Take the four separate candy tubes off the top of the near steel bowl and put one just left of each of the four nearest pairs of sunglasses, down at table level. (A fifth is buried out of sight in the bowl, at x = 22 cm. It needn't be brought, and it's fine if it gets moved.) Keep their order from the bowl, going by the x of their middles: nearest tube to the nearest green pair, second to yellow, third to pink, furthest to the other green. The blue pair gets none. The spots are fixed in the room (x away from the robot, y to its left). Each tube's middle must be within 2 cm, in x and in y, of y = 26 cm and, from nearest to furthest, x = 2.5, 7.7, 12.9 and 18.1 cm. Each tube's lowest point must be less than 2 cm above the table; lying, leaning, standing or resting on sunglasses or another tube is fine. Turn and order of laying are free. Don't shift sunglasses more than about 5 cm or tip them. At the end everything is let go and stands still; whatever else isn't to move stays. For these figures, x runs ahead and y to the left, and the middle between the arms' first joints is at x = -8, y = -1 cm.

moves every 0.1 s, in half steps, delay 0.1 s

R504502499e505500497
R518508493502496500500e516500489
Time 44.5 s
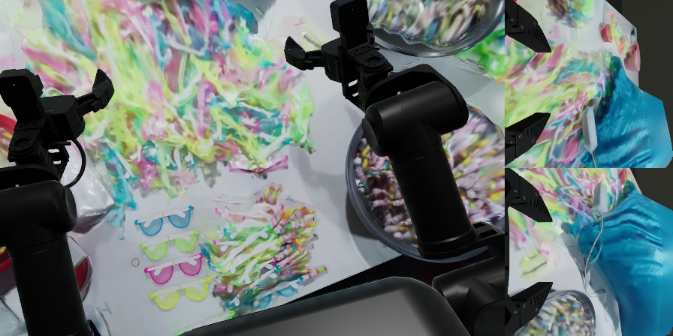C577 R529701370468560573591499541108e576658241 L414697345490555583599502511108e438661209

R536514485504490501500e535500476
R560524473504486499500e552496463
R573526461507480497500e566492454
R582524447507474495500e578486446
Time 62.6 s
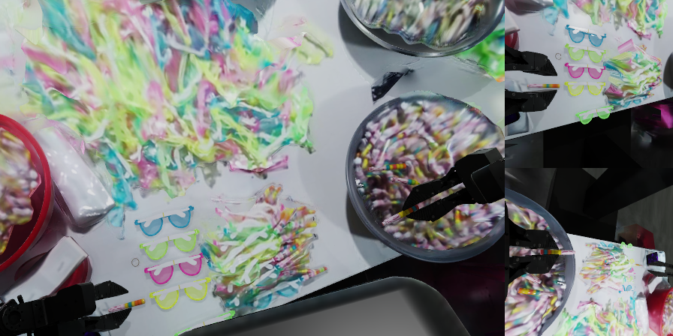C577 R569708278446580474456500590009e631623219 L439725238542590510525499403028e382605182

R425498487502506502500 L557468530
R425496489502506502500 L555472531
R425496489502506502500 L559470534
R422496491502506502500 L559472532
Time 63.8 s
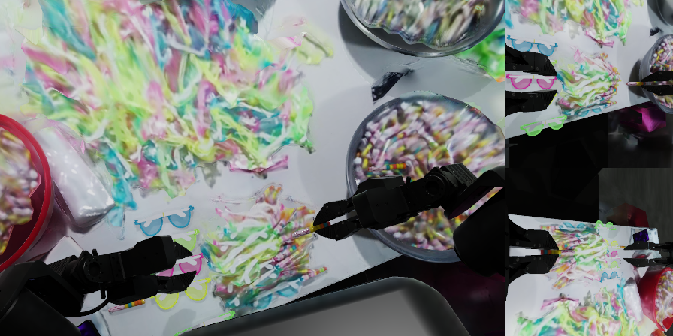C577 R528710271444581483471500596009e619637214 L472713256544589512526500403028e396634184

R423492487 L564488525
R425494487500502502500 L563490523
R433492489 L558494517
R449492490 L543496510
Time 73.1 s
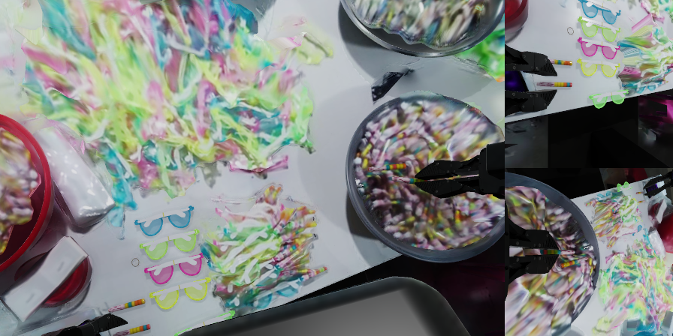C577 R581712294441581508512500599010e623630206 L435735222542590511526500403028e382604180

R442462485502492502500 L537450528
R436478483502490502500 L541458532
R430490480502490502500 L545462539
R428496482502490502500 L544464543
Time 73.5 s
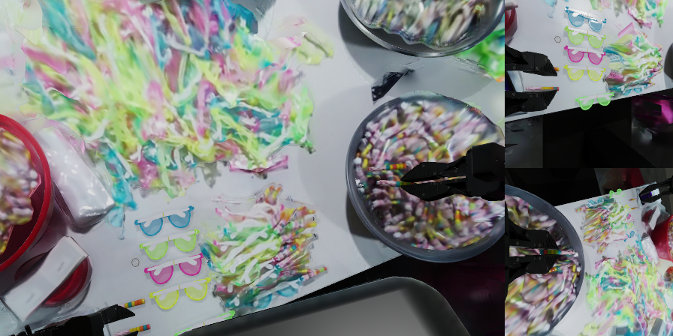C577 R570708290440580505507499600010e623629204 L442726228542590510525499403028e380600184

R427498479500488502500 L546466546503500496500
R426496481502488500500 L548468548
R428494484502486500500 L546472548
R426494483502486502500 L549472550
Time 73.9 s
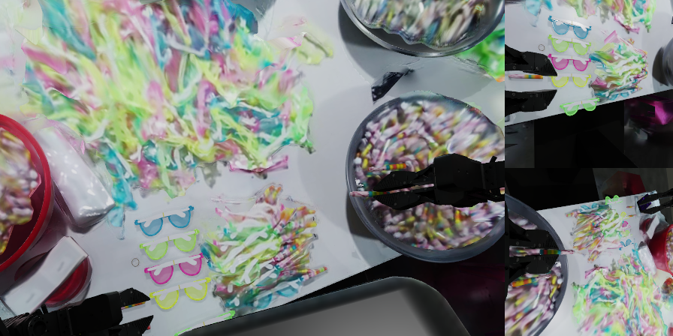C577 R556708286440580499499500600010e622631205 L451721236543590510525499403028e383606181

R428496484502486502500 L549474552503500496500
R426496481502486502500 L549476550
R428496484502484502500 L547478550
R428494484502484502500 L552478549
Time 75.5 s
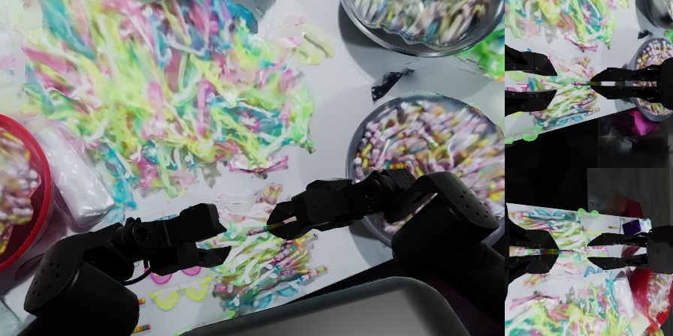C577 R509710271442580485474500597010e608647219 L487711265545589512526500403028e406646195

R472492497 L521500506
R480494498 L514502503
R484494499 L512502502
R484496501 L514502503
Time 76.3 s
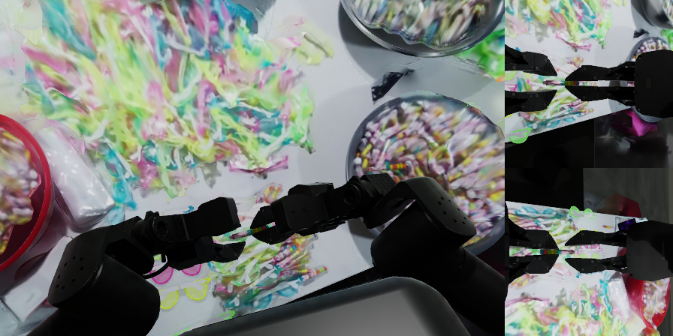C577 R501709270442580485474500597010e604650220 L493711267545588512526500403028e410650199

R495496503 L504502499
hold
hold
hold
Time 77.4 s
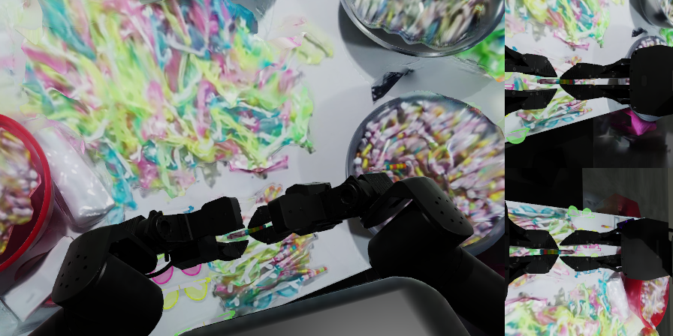C577 R501709270442580484474500597010e603650220 L494711268546588511525500403011e411650200

hold
hold
hold
hold
R500500500500500500519
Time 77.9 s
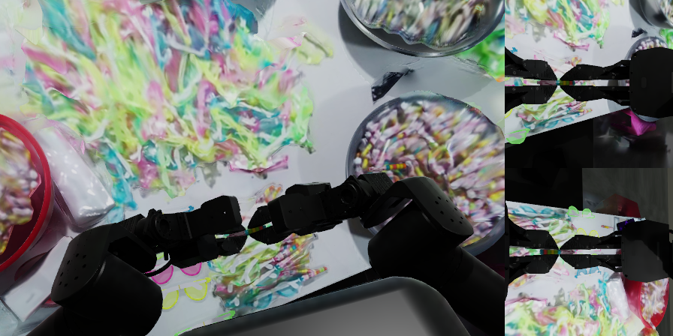C577 R501709270441580485474500597010e603650220 L494711268546588511525500403009e410650200

R500500500500500500520
R516500503500500500516 L485500495
R531498508500500500507 L471500492
R548498514 L453500489
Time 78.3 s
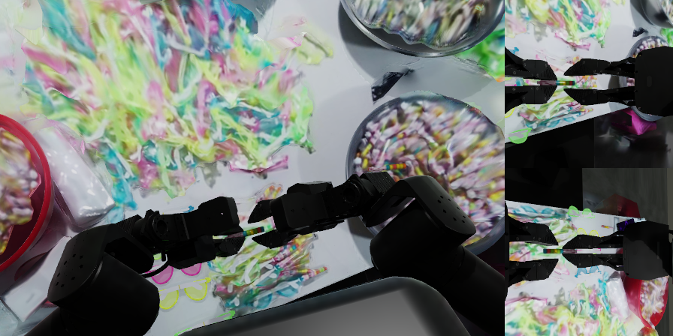C577 R503709271441579485474499597028e605649220 L491711267546588511525499403009e408648197

R554498517 L444500485
R559498520500502498500 L436504481
R561500520 L437504479
R561500522500504498500 L435506479502496502500
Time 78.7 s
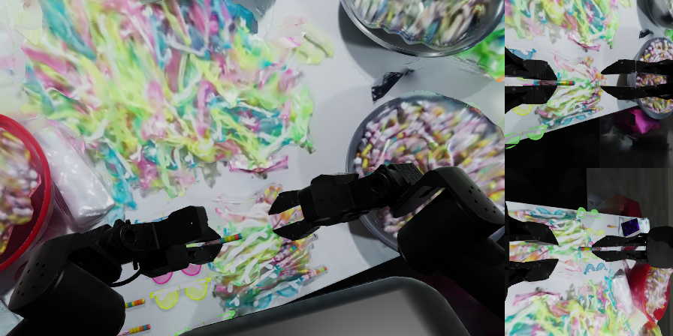C577 R513708275441579486475499597028e611645219 L479712263546588511524499403009e401641190

R560502526 L435508477
R560502528500504498500 L438512474
R559502530500504498500 L436514475
R558504528498506500500 L434516475498496502500
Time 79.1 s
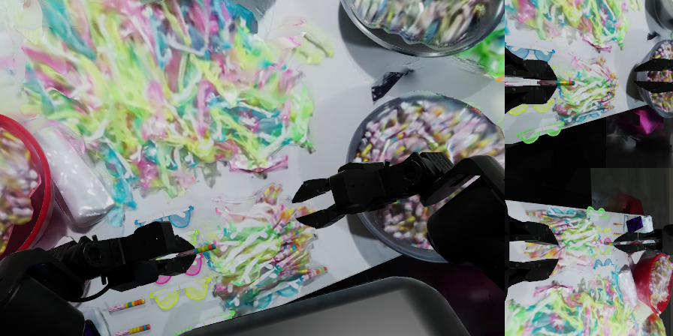C577 R524707281441580488477498597028e615642218 L467714258545588512526500403009e394632183

R558504528 L436518475
R559504530498506498500 L438520476
R559502532500506498500 L436524475499498504500
R557502530 L435528477
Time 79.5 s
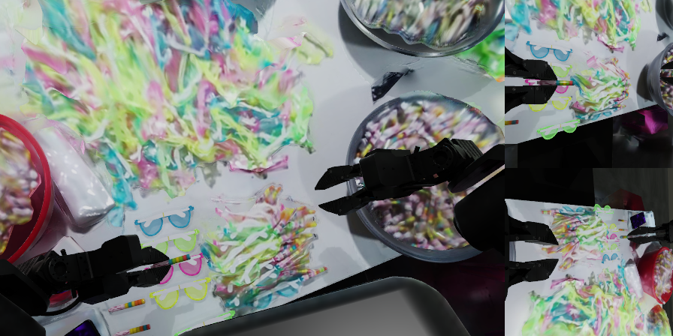C577 R535707287440579490481499598028e618639218 L454718254544589512527500404009e389622179

R558502528498504498500 L439528478
R557502530498506498500 L439532480500496502500
R557502530 L438534482
R557504530500504500500 L441536480
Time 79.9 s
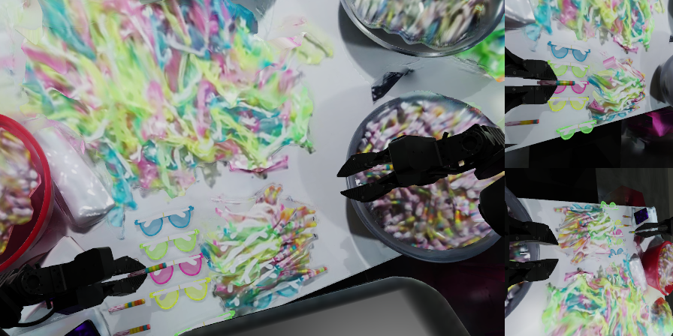C577 R546707293440579491484499599028e621637219 L443723250543589513529500404009e387617178

R559504530500506498500 L440538484
R558506526 L446542485500498502500
R559506522498504500500 L450546486
R559508522 L465542489
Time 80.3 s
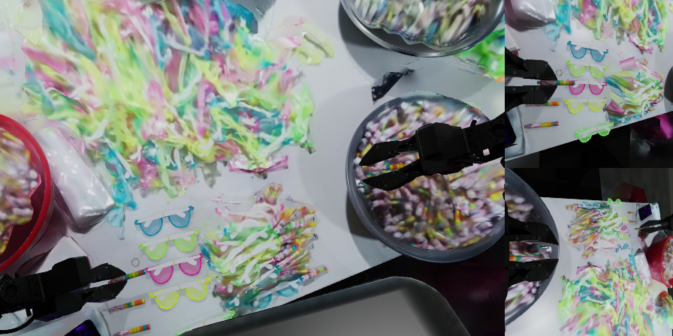C577 R555708297440580493487499599028e622635220 L433730247543589513529500404009e387617178

R553508519500504498500 L477534493
R538506514 L488524498
R529506508 L494520499
R527506507 L498516500
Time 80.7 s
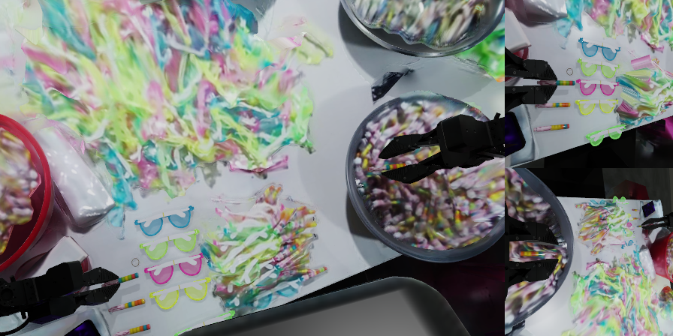C577 R565709301440580494489499599028e624634221 L428737246542590513529500404010e389621177

R525506507 L500512500
R519504506 L500510500
R512502502 L502506500
R510502502 L502506498
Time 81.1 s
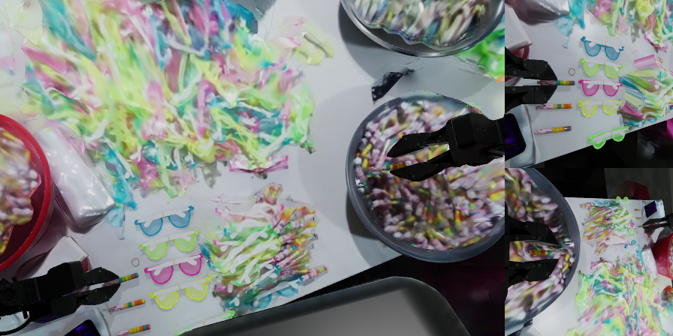C577 R568710302440580494489499599028e624633222 L428739246542590513530500405010e390623177

R512502502 L502508498
R516502503 L502510498
R515502505 L504508501
R512502502 L502504500
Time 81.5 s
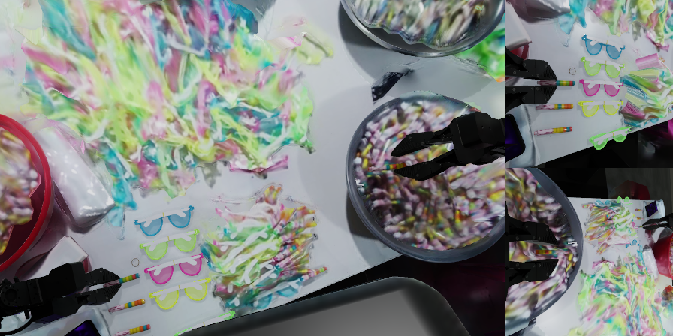C577 R571711303440580494489499599028e624633223 L428741246542590513530500404010e391624177

R506500501
hold
hold
hold
R500512500500504500500 L502500500500500500520
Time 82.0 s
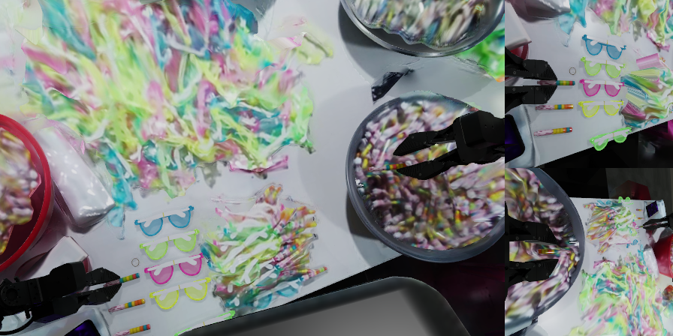C577 R571711303440580494489499599028e624633223 L428741246542590513530500404010e391625177

R500520500500506500500 L502500500500500500520
R498522498 L502500500500500500516
R496518497498504502500 L502498500500500500506
R496516499
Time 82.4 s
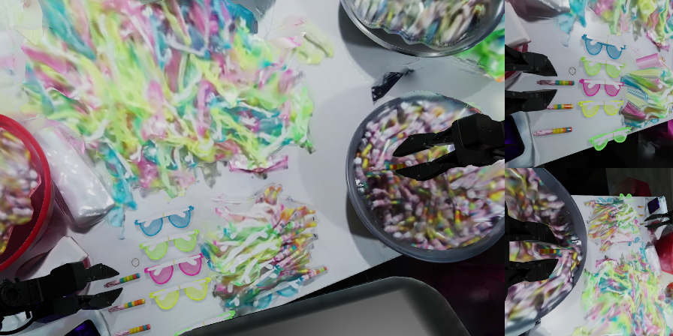C577 R572714303440580496492499600028e624634223 L428741246542590513530500404028e391625177

R496516497500504500500
R498516498
R497518495
R499514496498500500479
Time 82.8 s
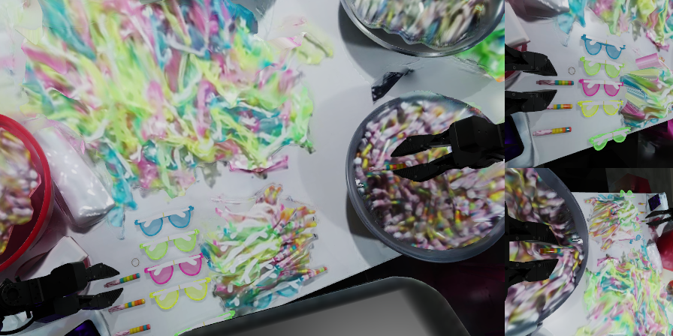C577 R571716303440580497493498600028e623635223 L428741246542590513529500404028e391625177

R499512496498500500479
R502512492498500500484
R499506494498500500495
R499504496
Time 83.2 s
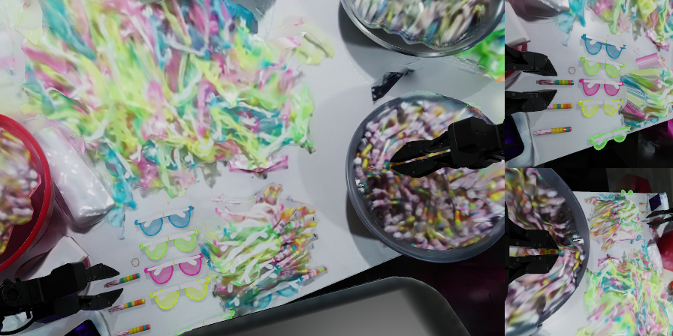C577 R572717303440580497493499600010e623635223 L428741246542590513529500404028e391625177

R498502498
hold
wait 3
R496480497 L502480502
R496460497 L504460503
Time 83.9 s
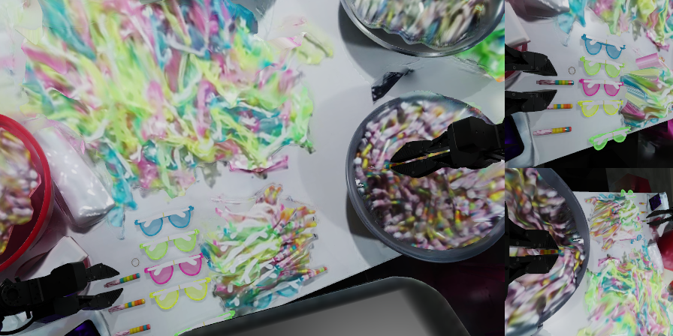C577 R571717302440580496493500600010e623635223 L428740246542590513530500405028e390623177

R480448496 L516448511
R467448493 L530446514
R447462488502496500500 L542450523
R440478484502494500500 L546456525
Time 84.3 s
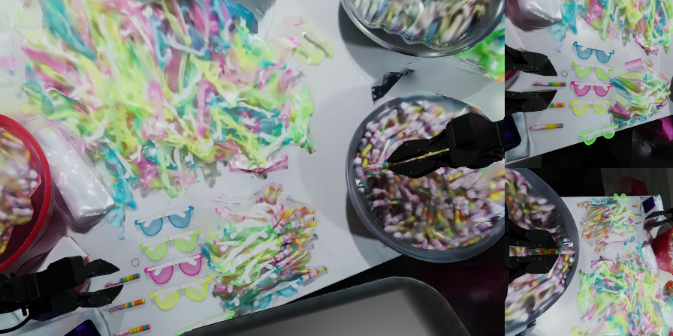C577 R565708301440580496493500600010e623634220 L432729249542590513530500405028e387618178

R432490481502494502500 L551460528500504498500
R430496482502494502500 L552460535
R430498484502492500500 L556466535
R430496484502492500500 L559468534501502496500
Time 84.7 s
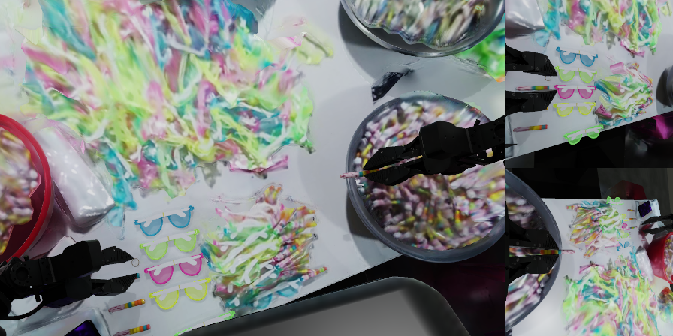C577 R552708296441580493488500599010e622636220 L442722255542590512529500404028e388620179

R430496484502492502500 L561470534
R430498484502492502500 L558472536502502498500
R430498484502492502500 L561474534
R430496484502492502500 L561476534501504496500
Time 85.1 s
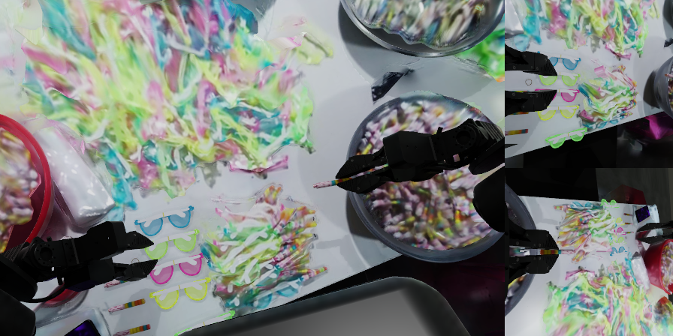C577 R539709292441580489483500599010e619639222 L453717261543589512528500404028e392628182

R430496484502492502500 L562480537
R430496484502492500500 L560482538
R430496484502494500500 L564484535502504498500
R428496484502494502500 L564484535
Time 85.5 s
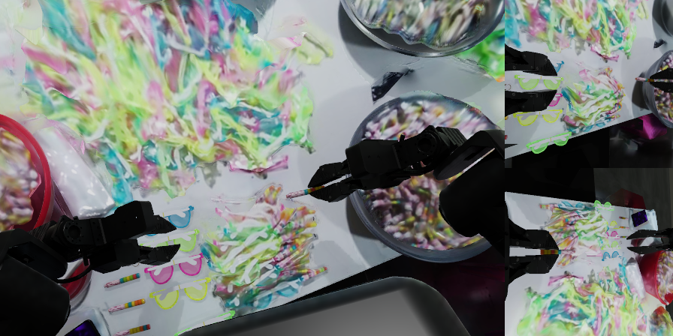C577 R526709288442580487478500598010e614643225 L464714268544589512527500404028e397637189

R428496484502494502500 L565486531
R429496486502494502500 L565488531
R431494487 L564492527
R437494488 L559494522500502498500
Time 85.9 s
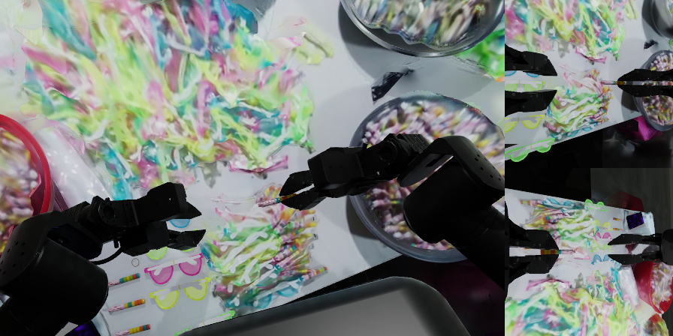C577 R512710284442580485475500597010e608648227 L477712274545589512526500403028e403644196

R455494491 L542496514
R462494495 L533498510
R468496498 L529500510
R468496496 L529500506
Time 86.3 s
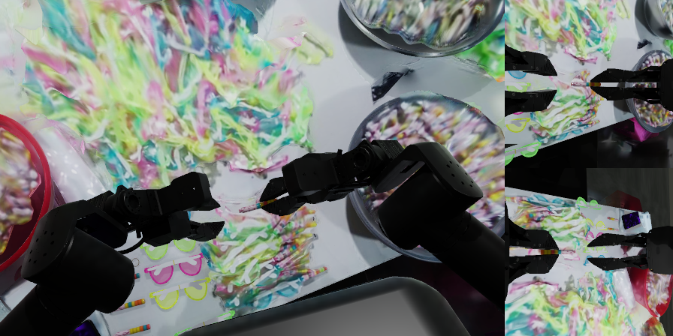C577 R504709282442580485474500597010e603651228 L484711277545588512526500403028e408648202

R476496497 L524500505
R485496501 L516502503
R487496502 L512502502
R487498502 L514502503
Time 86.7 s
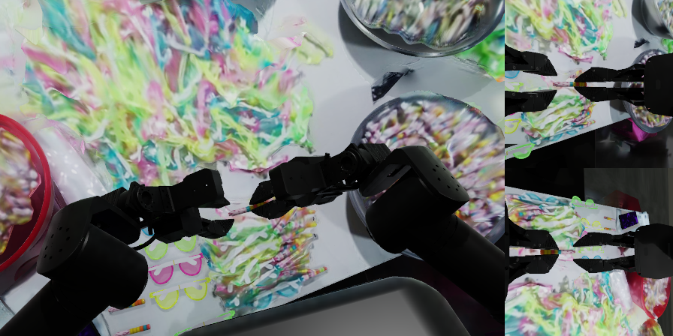C577 R501709281442580485474500597010e601652229 L487711278545588512526500403028e410649204

R484498501 L516500503
R485498501 L516500503
R487498502 L514500503
R493500503 L510502502
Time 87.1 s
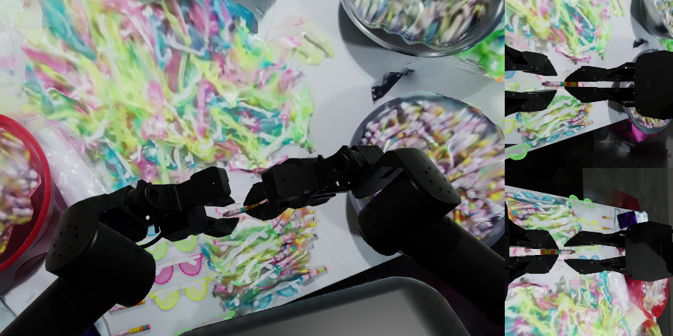C577 R498709280442580485474500597010e599653229 L490711279545588512526500403028e412650205

R497500506 L504502501
R501500506
R501500504
R501500504
R501500504
R501500504
hold
L500500498500500500479
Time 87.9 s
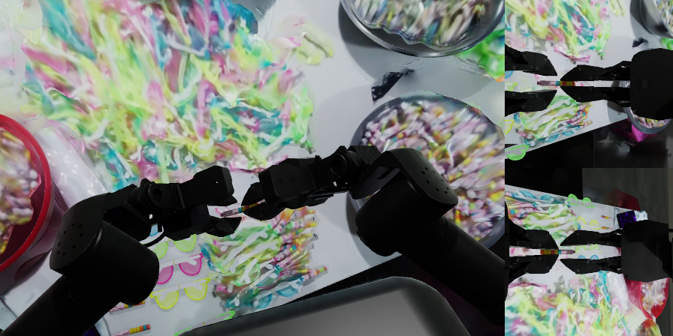C577 R498709281442580485474499597010e599653229 L490711279545588512526500403028e412650206

L500500498500500500479
L500500498500500500484
hold
hold
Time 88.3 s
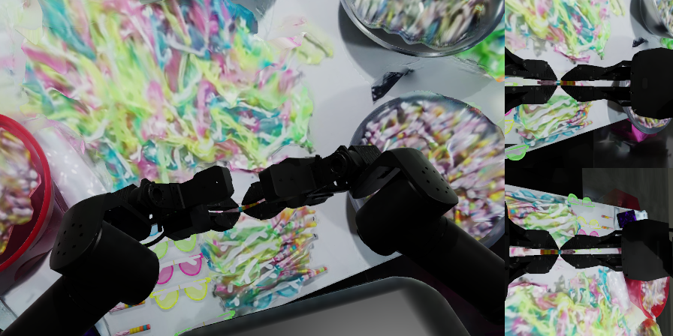C577 R498709281442580485475499597010e599653229 L490711279545588512526500403010e412650206

hold
R500498500500498500520
R502498500500498500520
R516494503500498500516 L487500495
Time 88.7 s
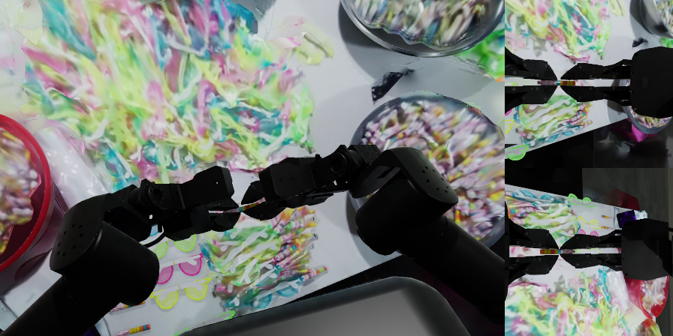C577 R498709281441580485474499597022e599653229 L491711279545588512525500403010e411650205

R527490505500500500506 L471500492
R543482510 L451500490
R551476510 L441500488
R555476513 L433504487
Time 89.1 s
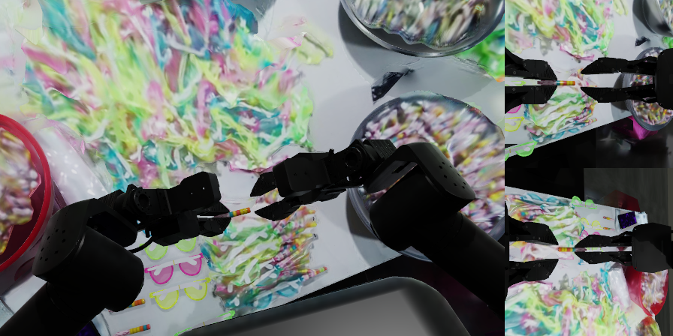C577 R505706283441580485474499597028e604650229 L483711275546588511525499403010e407647201

R553478512 L431506487500496500500
R545482511 L432508485500494502500
R537484509 L430510482502494502500
R520490502 L433510479502496502500
